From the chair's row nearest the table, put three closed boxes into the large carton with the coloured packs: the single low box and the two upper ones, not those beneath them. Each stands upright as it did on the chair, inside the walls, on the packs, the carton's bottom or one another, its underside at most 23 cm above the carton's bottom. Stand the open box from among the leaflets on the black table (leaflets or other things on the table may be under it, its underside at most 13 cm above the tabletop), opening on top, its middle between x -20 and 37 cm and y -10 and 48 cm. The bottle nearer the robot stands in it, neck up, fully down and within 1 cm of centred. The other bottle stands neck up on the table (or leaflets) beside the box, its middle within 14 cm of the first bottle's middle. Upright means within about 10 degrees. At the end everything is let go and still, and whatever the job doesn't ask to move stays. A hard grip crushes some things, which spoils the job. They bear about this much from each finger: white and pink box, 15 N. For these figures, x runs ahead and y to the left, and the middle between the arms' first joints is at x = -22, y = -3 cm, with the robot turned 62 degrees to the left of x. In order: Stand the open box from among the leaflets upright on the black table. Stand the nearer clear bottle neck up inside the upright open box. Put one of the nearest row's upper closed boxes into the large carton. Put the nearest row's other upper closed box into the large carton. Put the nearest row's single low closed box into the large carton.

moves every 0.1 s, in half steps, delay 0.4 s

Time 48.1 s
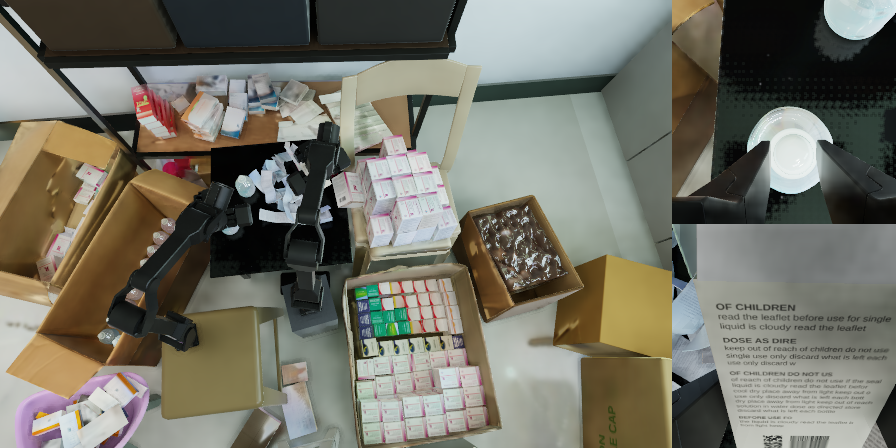C572 R481786381483596522584502555058 L413789349492592539599502515019

L499468494
L498468496
L497470495
L500480496
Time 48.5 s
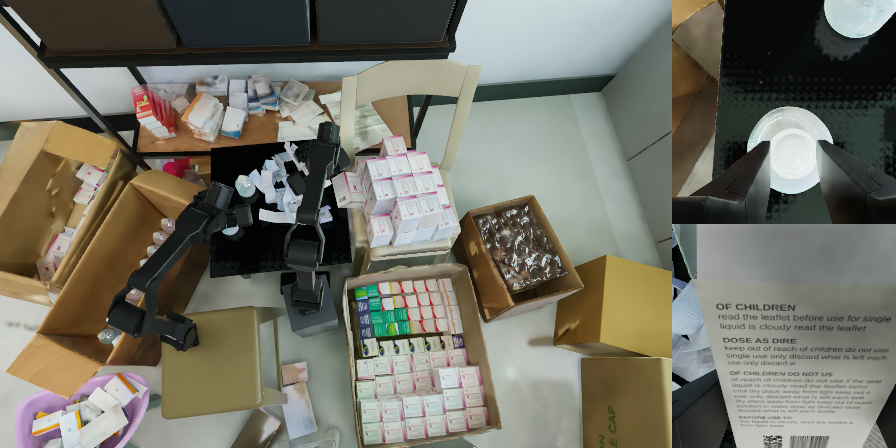C572 R481786381483596522584502555058 L412786348492592539599502515019

L502490499
L501498502
hold
hold
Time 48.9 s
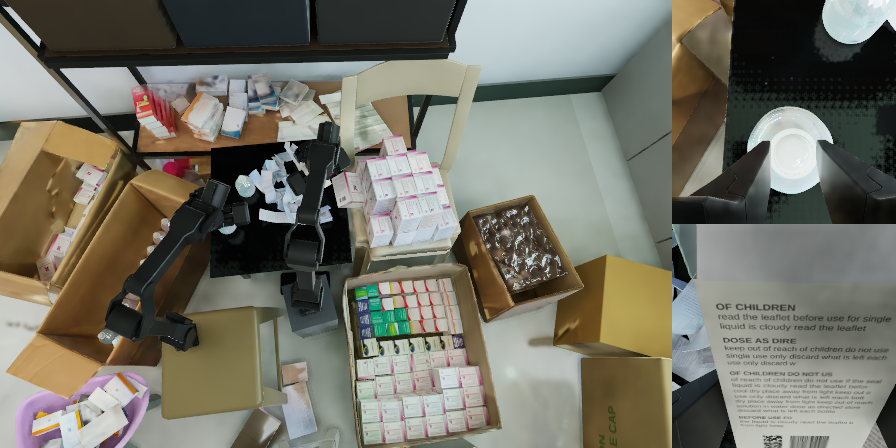C572 R481786381483596522584502555058 L412781347492592539599502515019

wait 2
L500492491
L495474467500502500500
L486452436502504499500
L476438407500506500500
L468434386500506500500
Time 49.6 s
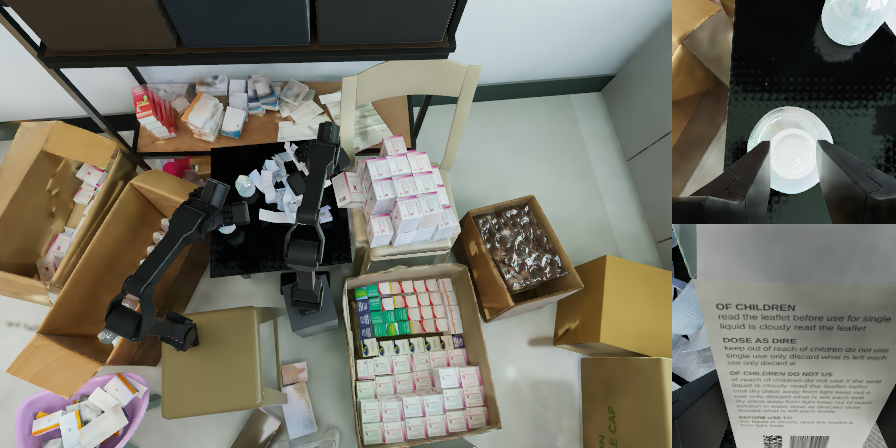C572 R481786381483596522584502555058 L412781347492592539599502515019

L460442375500506500500
L457456376500506500500
L456468388500506500500
L461482412
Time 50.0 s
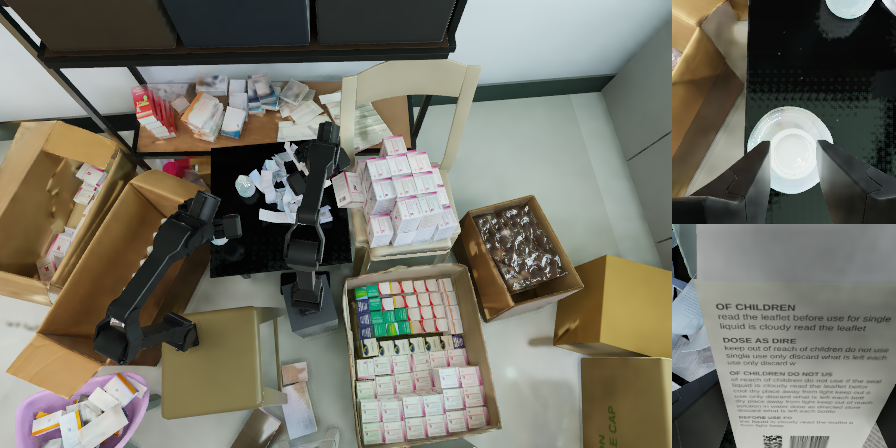C572 R481786381483596522584502555058 L407768327494592540599501510019

L475492445500502500500
L489498478
L498500496
hold
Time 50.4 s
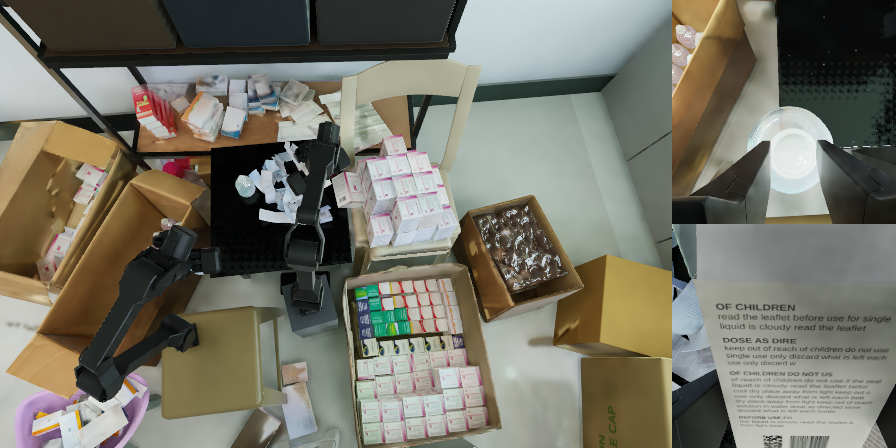C572 R481786381483596522584502555058 L399761307496592540600501507019

hold
hold
R495500498
R478498495504498498500
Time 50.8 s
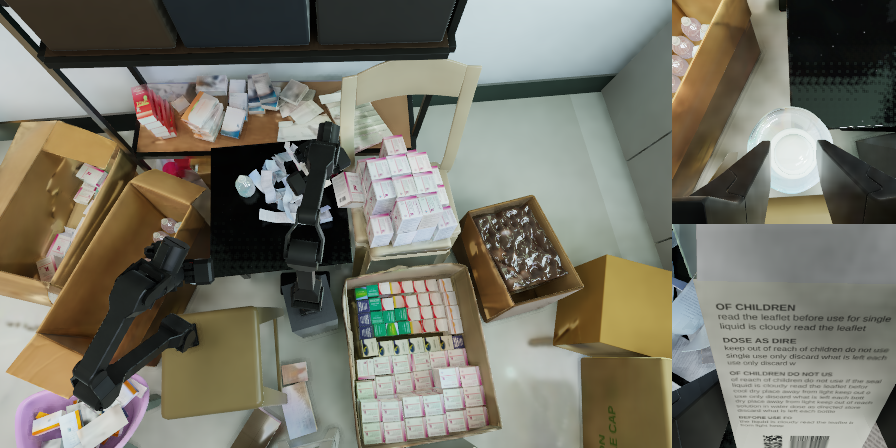C572 R481786381483596522584502555058 L398761305496592540600501507019

R454496492509498496500
R430494485514498493500
R416492479519498493500
R405492467524496495500
R399490458530496501500
R394490448532496506500
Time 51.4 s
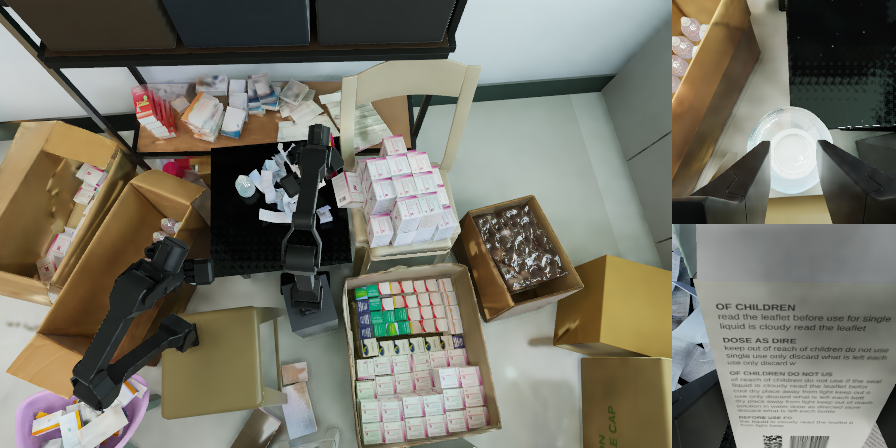C572 R473785379485595528583496556058 L398761305496592540600501507019

R397492437533498513500
R405494429533498517500
R414496425532496524500
R424496424529496531500
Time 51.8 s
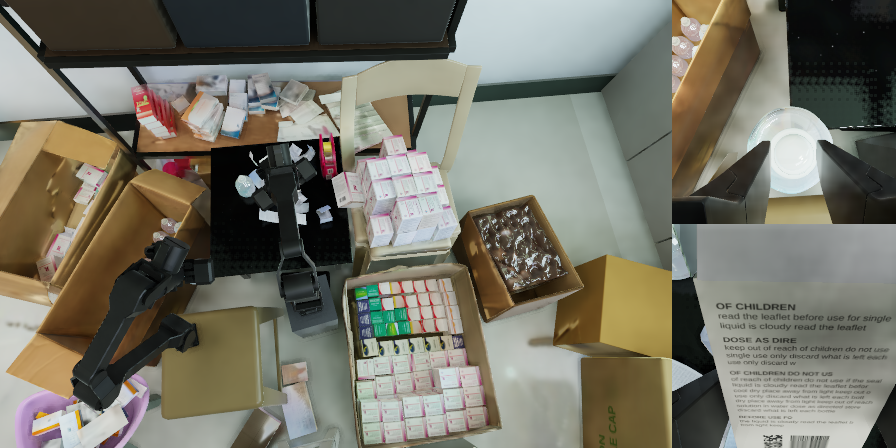C572 R452783371485588545581485557058 L398761305496592540600501507019

R437498426523496533500
R448500427519496533500
R460504437513496531500
R470504448510496529500
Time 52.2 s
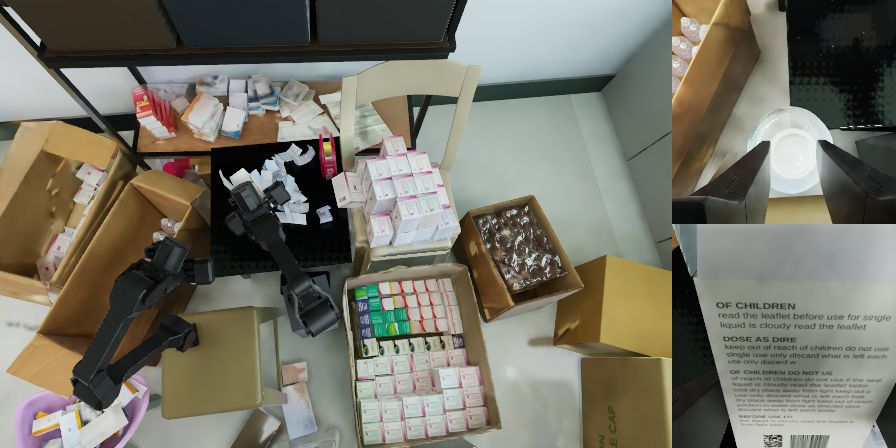C572 R433781354469570564582486555058 L398761305496592540600501507019

R481502462505496524500
R490502476503498514500
R498500492
hold
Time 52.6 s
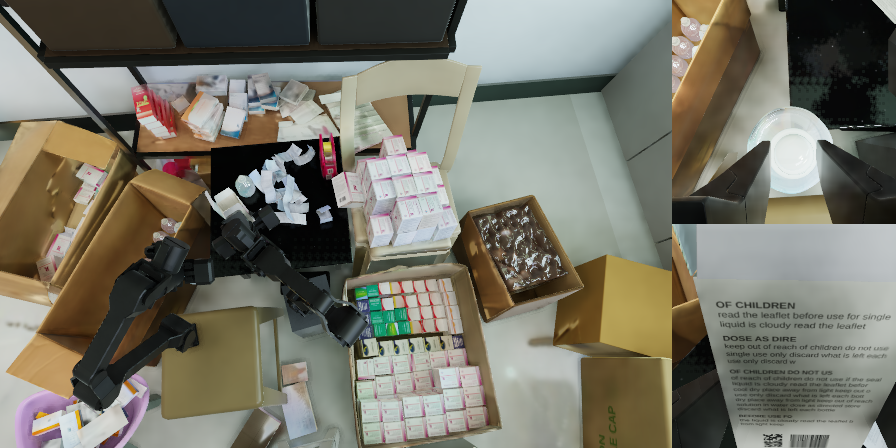C572 R425782343454556569582498557058 L398761305496592540600501507019

hold
hold
hold
R495510507503500501500
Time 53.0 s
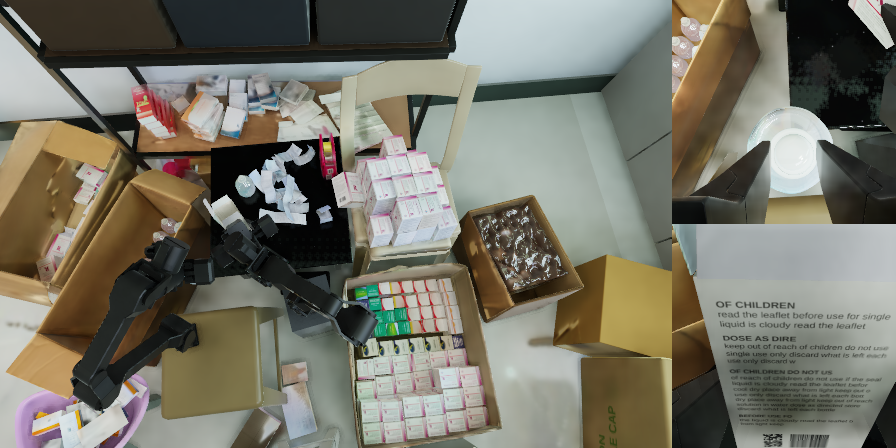C572 R425782341451553569582501557058 L398761305496592540600501507019

R489516514504500503500
R487520520506500504500
R487520518505500502500
R487520518505500502500
R487518518506500504500
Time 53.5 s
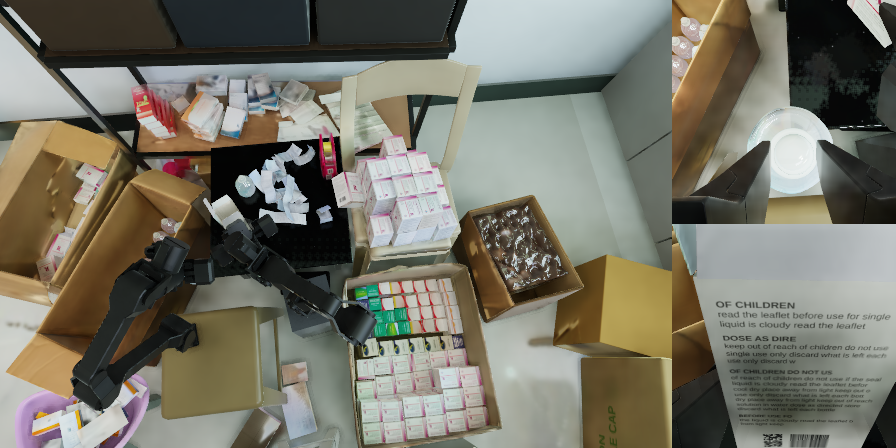C572 R423784342451551570582501557058 L398761305496592540600501507019

R489520519506502504500
R489520519506502504500
R487520520505500502500
R489520519505500502500
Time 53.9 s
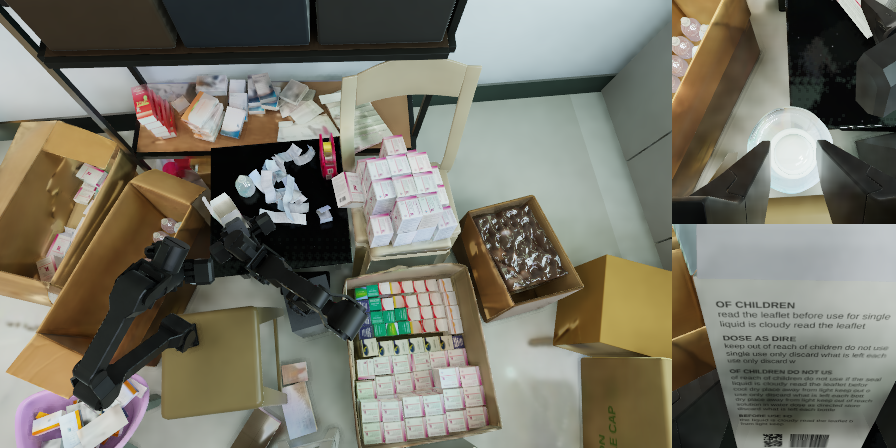C572 R421788346449547572582501557058 L398761305496592540600501507019

R490518516506500504500
R491518513
R491514513503500501500
R493512512503502501500
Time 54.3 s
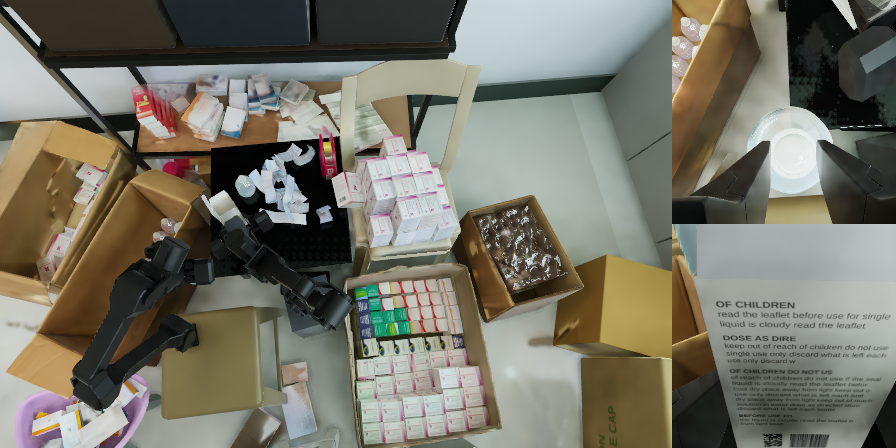C572 R419791349449544574582500557058 L398761305496592540600501507019

R492510511504500503500
R494510510
R494510510503500501500
R495512507503502501500
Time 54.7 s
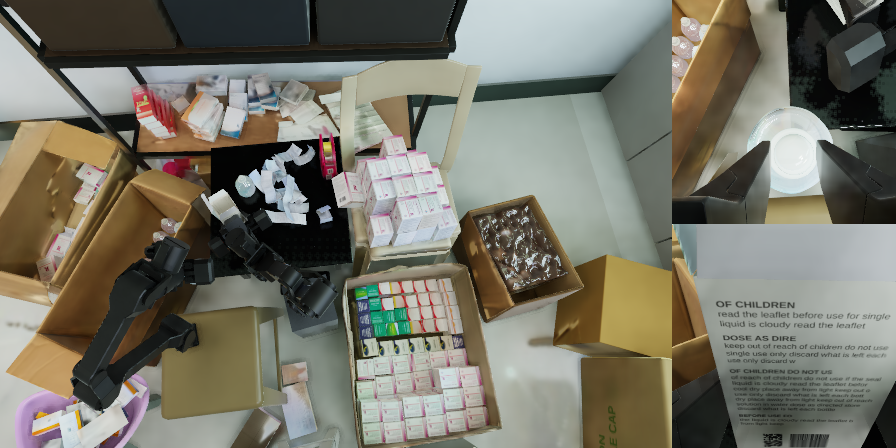C572 R417794352448541575582500557058 L398761305496592540600501507019

R495508507
R498508505503500501500
R497510504
R498508505
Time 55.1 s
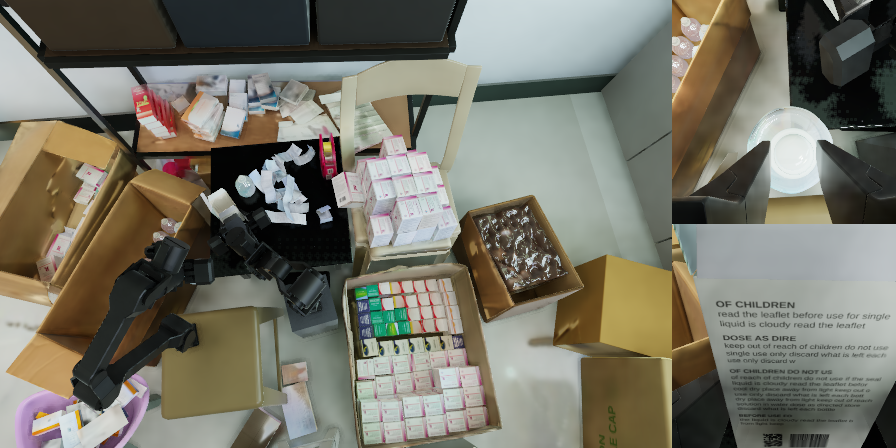C572 R415796354448538576583500556058 L398761305496592540600501507019

R499510503
R496510502
R499510503502500499500
R499504503
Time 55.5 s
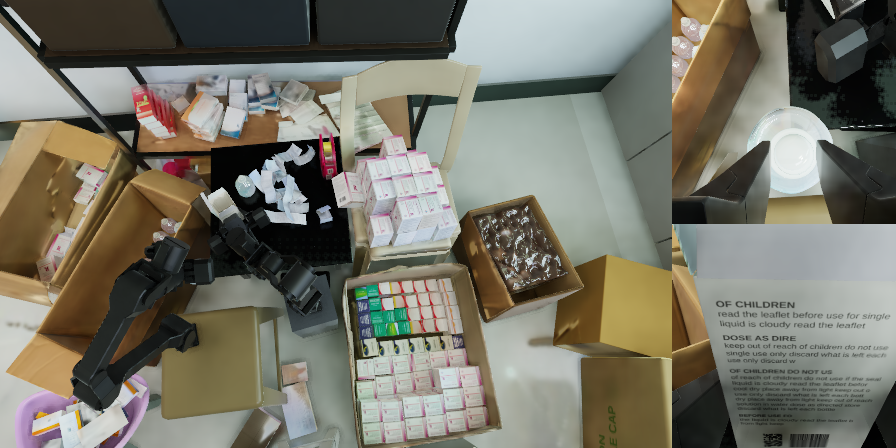C572 R415798354448538577583500556058 L398761305496592540600501507019

R501506502
R500508500
R500510500
R500510500
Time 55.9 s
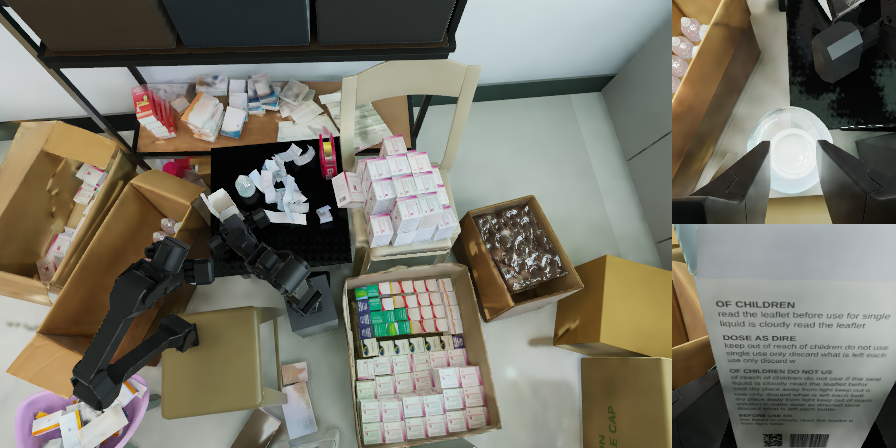C572 R415799355448537577582499557058 L398761305496592540600501507019

R501510502
R500506500
hold
hold
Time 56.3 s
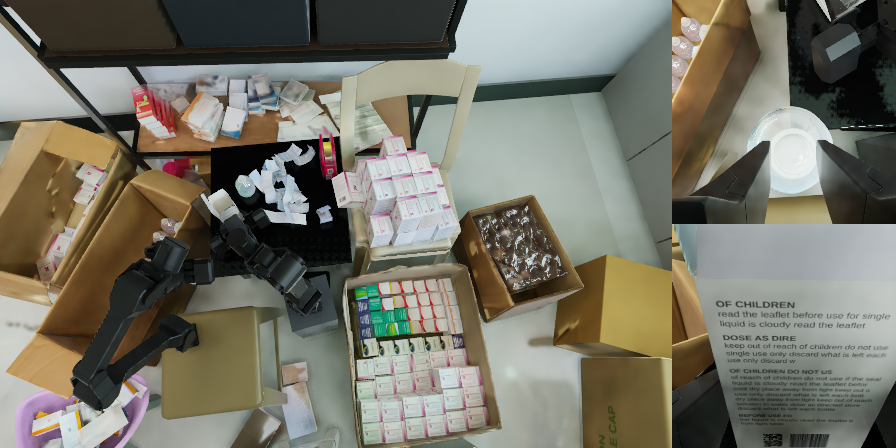C572 R415801355448537577582499557058 L398761305496592540600501507019

hold
R502502499500500500523
R502502499500500500523
R500502500500500500512
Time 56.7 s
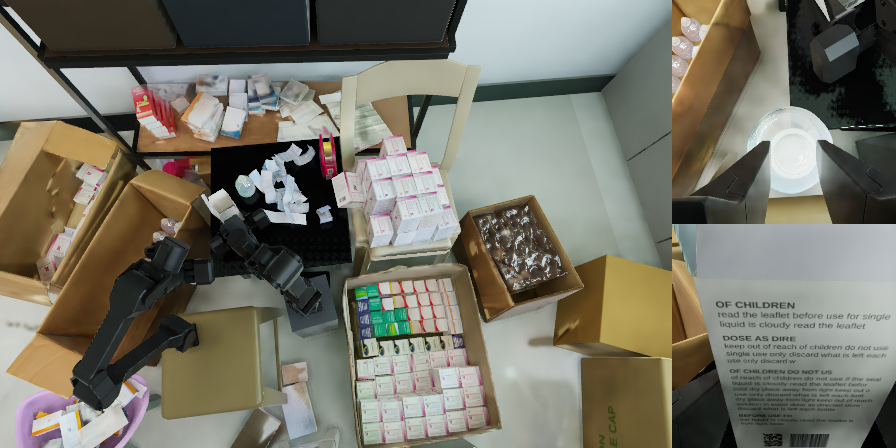C572 R414801355448537577583499556058 L398761305496592540600501507019

hold
hold
hold
hold
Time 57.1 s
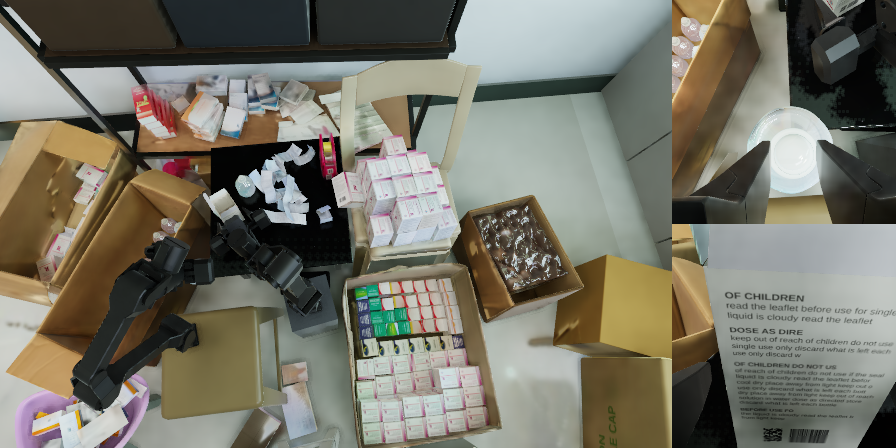C572 R415802355448537577583499556080 L398761305496592540600501507019

R506496490497500499500
R515494481494500496500
R517494476492500497500
R514496479494500496500
R513490482494500496496
R513484482491498495500
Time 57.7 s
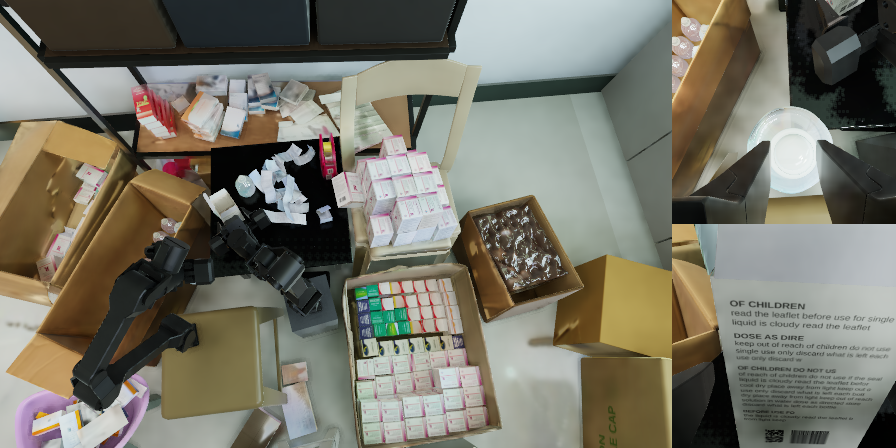C572 R416800353448539576582499557080 L398761305496592540600501507019

R514482479488500495500
R513480480490500494500
R507488488494500496500
R507486492494500496495
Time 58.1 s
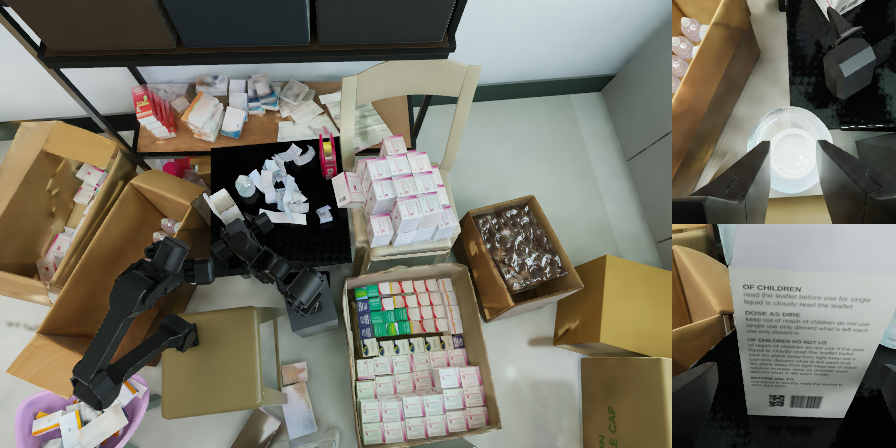C572 R419799350449544574582499557074 L398761305496592540600501507019

R508480489493500495495
R509474487490500494500
R510476484490500494500
R507480488493500495500
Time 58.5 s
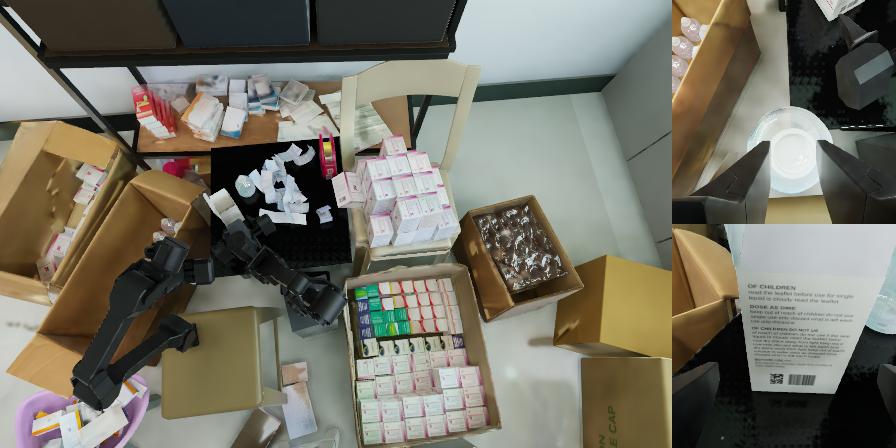C572 R420795347450549571582500557072 L398761305496592540600501507019

R507480488493500495495
R510478488491500495495
R511478486490500494495
R511476486490500494500
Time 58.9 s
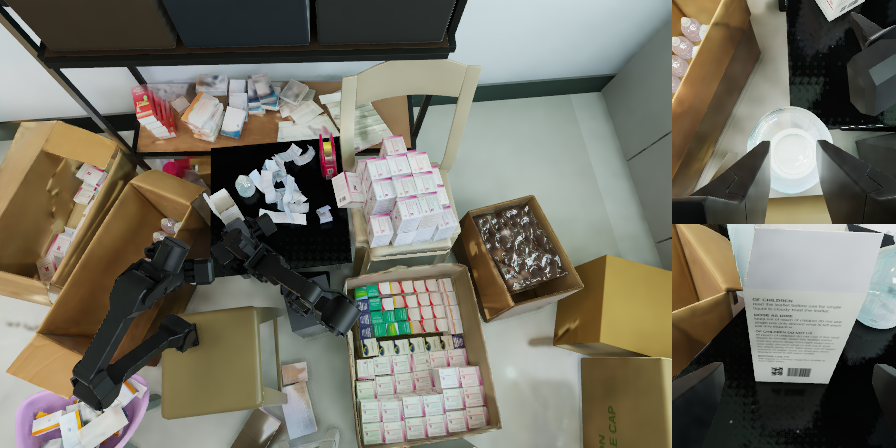C572 R422791344453557567582500558068 L398761305496592540600501507019

R507480488493500495500
R504488494
hold
hold
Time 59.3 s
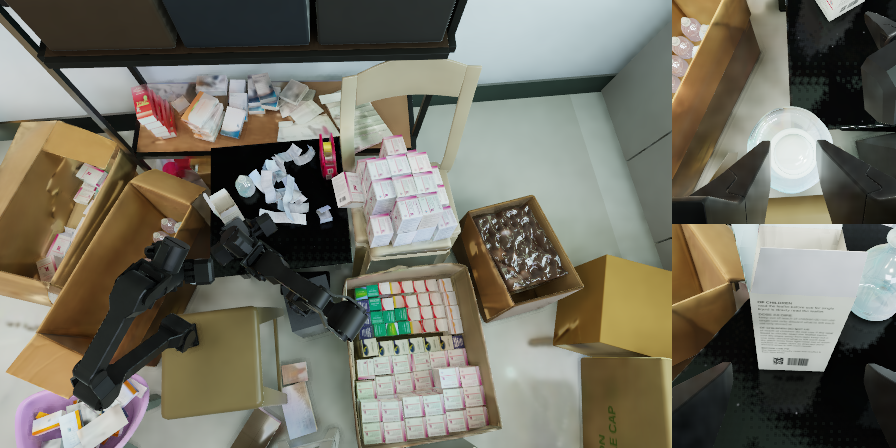C572 R424787341455563564582500558058 L398761305496592540600501507019

hold
hold
R503498505498504501500
R511494517496510500500
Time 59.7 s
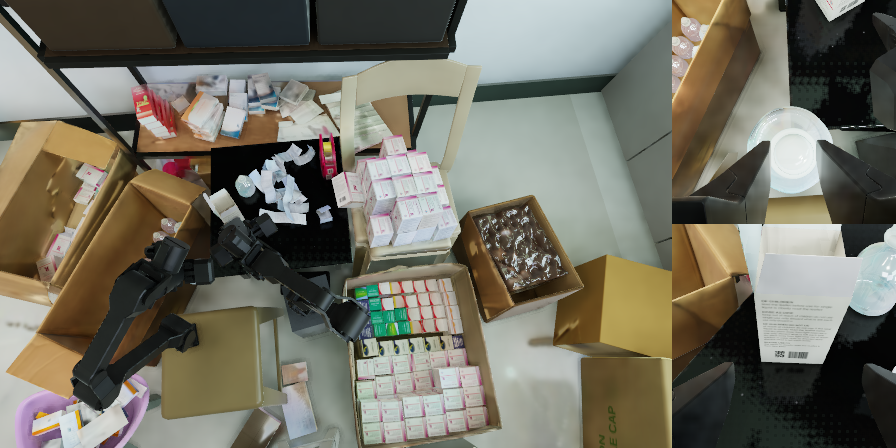C572 R425785340456564563582500557061 L398761305496592540600501507019

R523486533493520499500
R536480551490530498500
R550474565487540500500
R565468573485548501500
R583466577482554500500
R598466581480560501500
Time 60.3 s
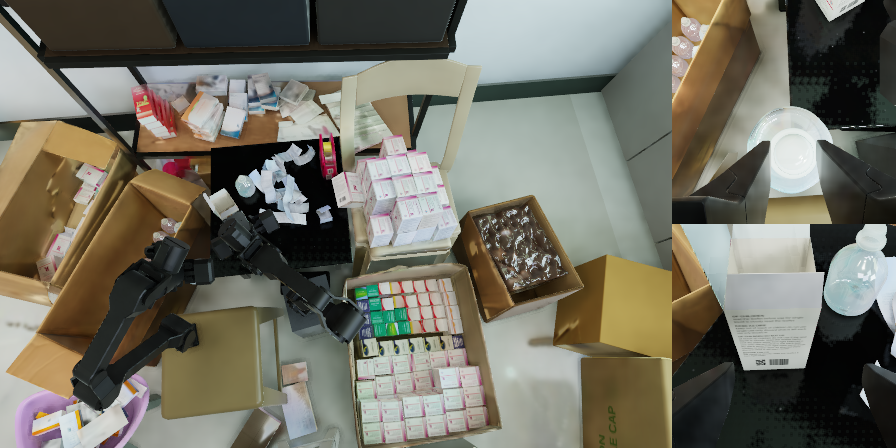C572 R429783347465567565589502546061 L398761305496592540600501507019

R617464578479566503500
R630464569479570506500
R646464560479572506500
R654468544481574507500
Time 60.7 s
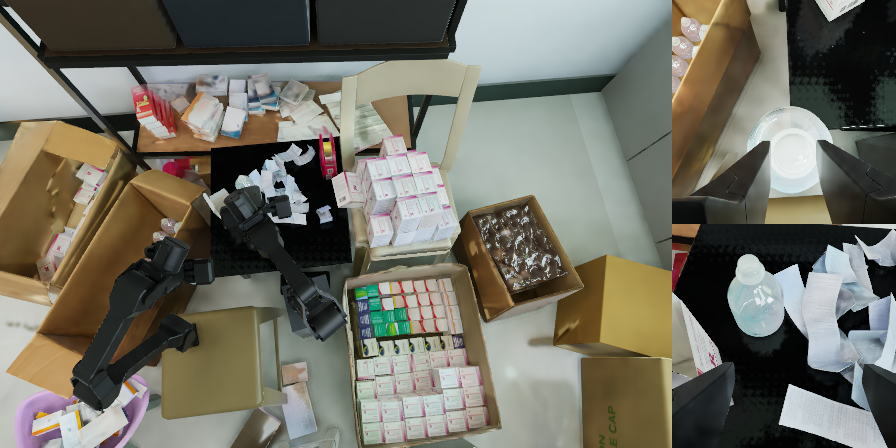C572 R448775364493576565600505504061 L398761305496592540600501507019

R659470528482574509500
R660474512482574509500
R658474495485572510500
R648480483487566509500
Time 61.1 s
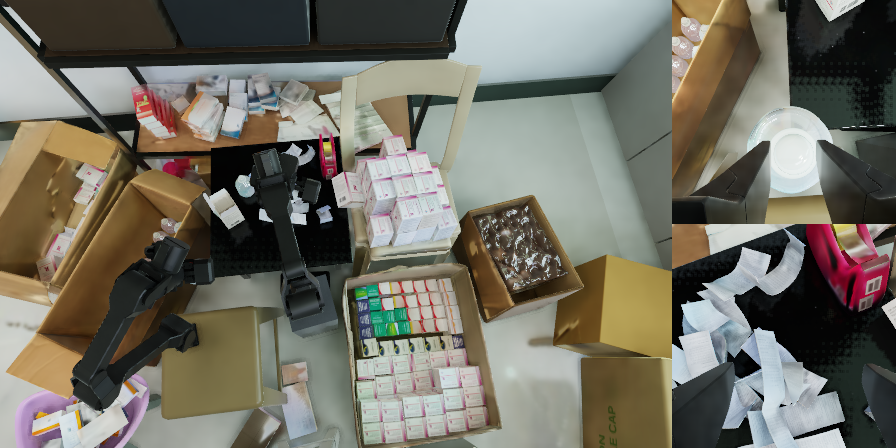C572 R477768376520585550588507453061 L398761305496592540600501507019

R637484470487562511500
R620486463489556510500
R601488461491548509500
R578492464494538505500
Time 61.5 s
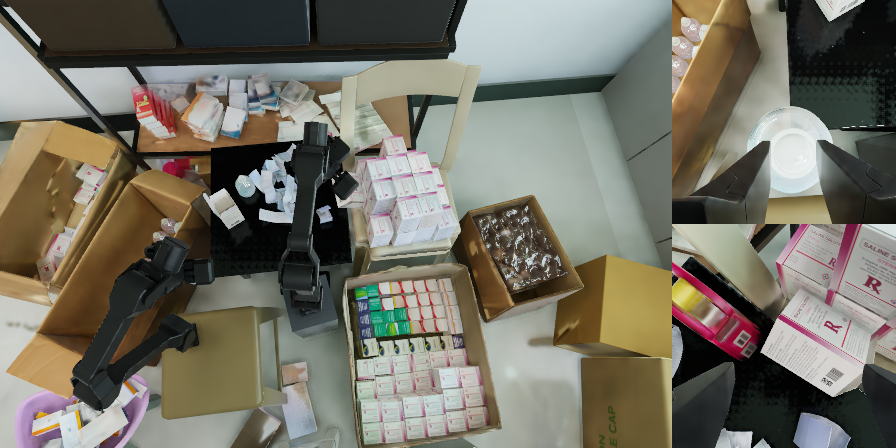C572 R508764374533590526555504417061 L398761305496592540600501507019

R556496470496528504500
R531498482497516504500
R513498494498506501500
hold
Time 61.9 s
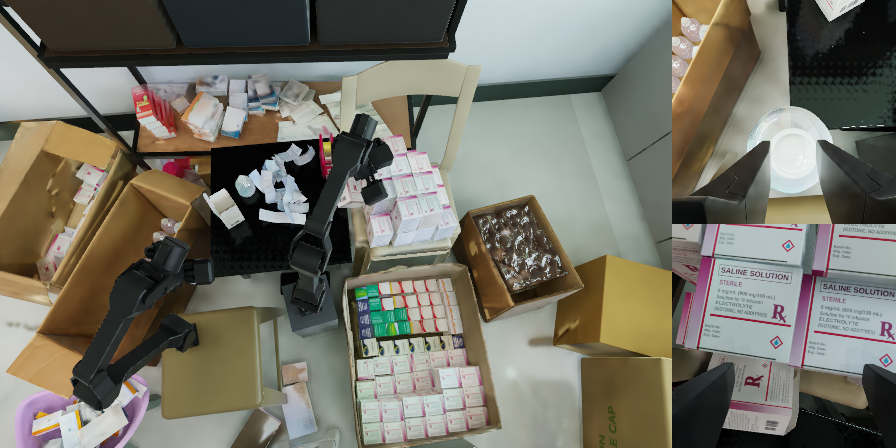C572 R526762368535593511528501404061 L398761305496592540600501507019

hold
hold
hold
L502496504
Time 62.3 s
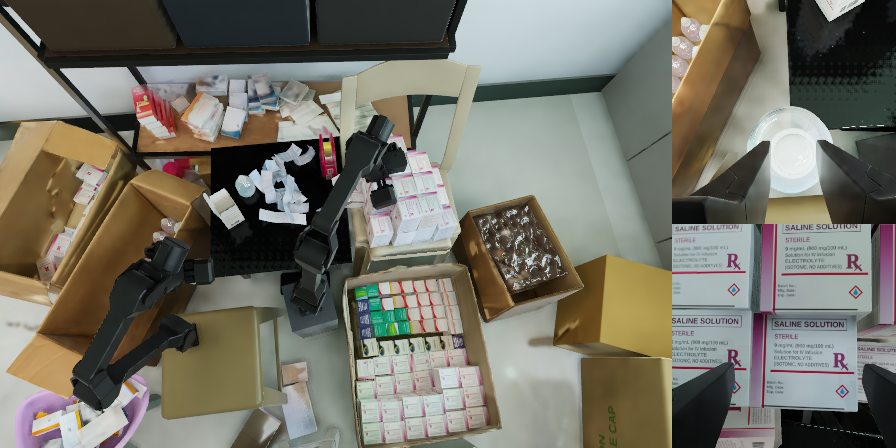C572 R530762366534594508522500402061 L398761305496592540600501507019

L509484518500498500500
L520470539500492500500
L530462561500488500500
L538458577500484500500
L547462591500482500500
L553470599500482500500
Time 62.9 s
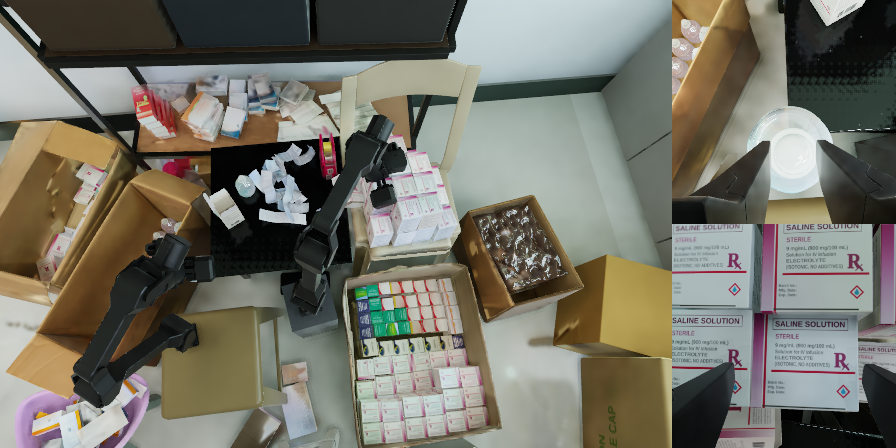C572 R530762366534594507522500402061 L400758309495592539600502509019

L558482603502482499500
L559494600500482500500
L554504591500484500500
L545510578502486499500
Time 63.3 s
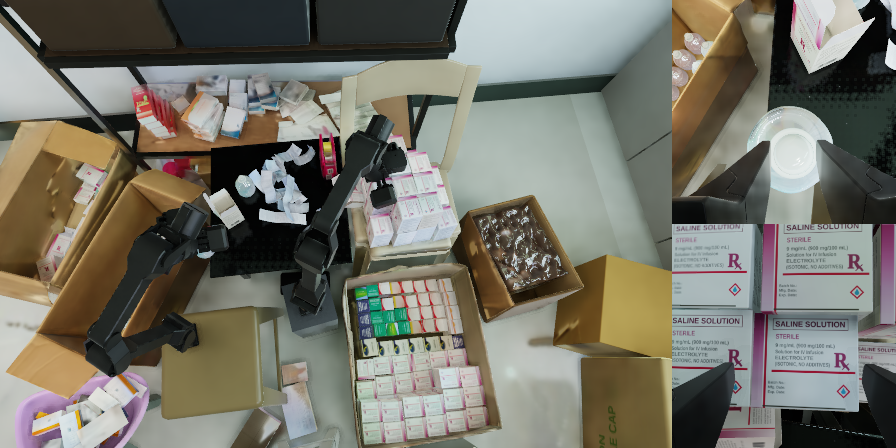C572 R530762366534594508522500402061 L410751326490592538598502520019

L536512558502490499500
L522508536500494500500
L508502516
hold
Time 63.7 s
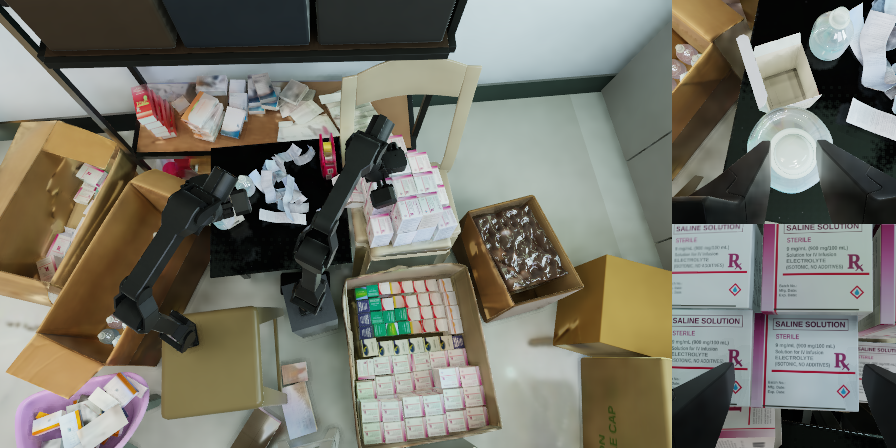C572 R530762366534594508522500402061 L421753346485592537595502532019

hold
hold
hold
L493500508
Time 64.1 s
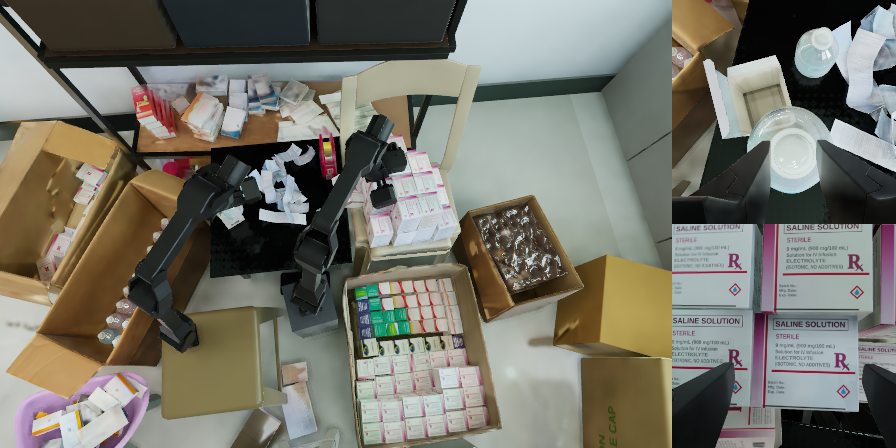C572 R530762366534594508522500402061 L423754349484592537594502533019

L486500521
L483500524
L486500522
L486500522
L485500523
L483498524
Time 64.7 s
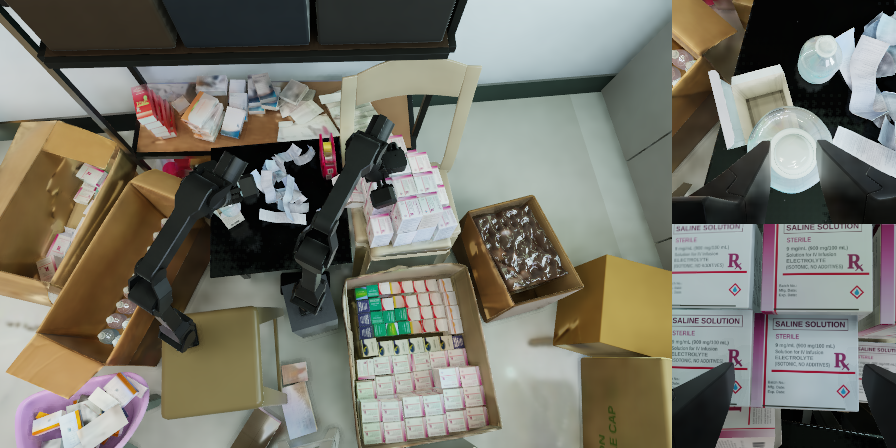C572 R530762366534594508522500402061 L420753353484592537594502534019

L485498523
L487510518
L487520513
L492518506
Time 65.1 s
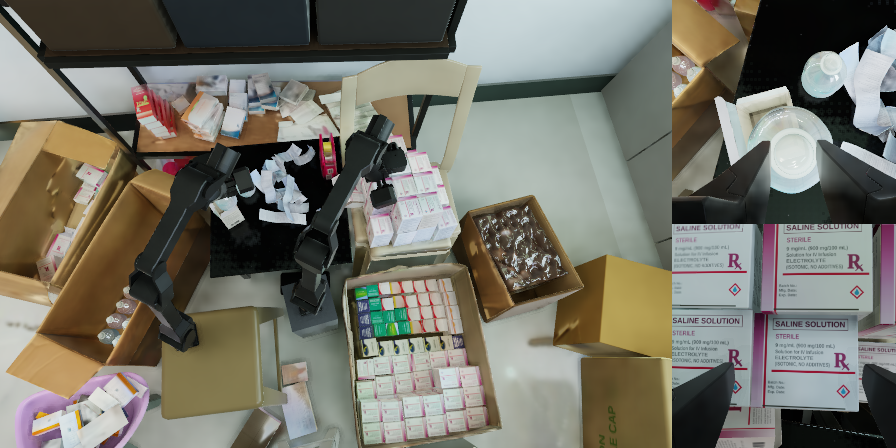C572 R530762366534594508522500402061 L418753357484592537594502534019

L496516500
L496520496
L494524496
L492520497
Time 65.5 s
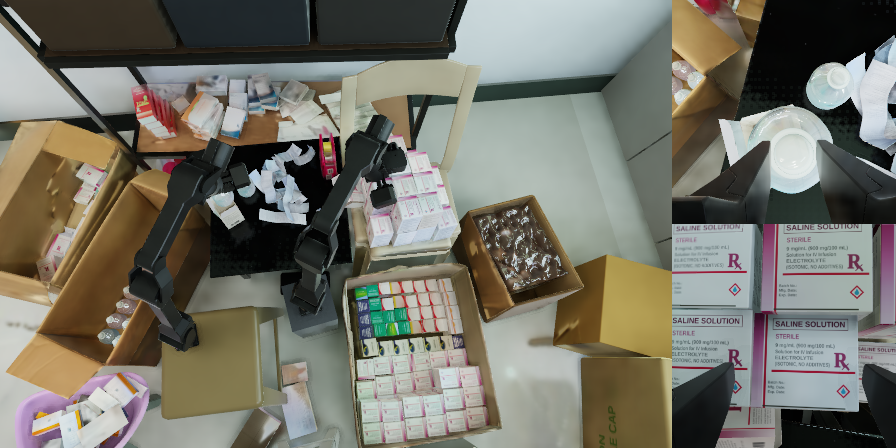C572 R530762366534594508522500402061 L415756360484592537594502534019

L491518495
L493518495
L496518496
L499518498
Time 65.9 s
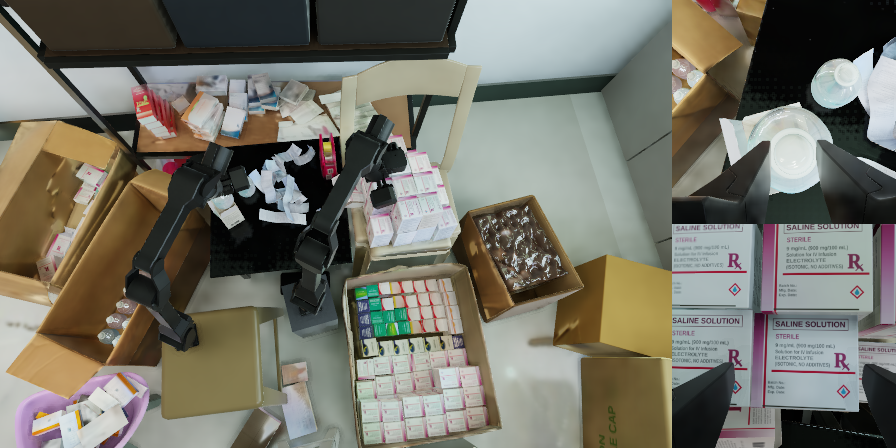C572 R530762366534594507522500402061 L414761359485592537594502534019

L500518500
L500520500
L500524500
L500528500
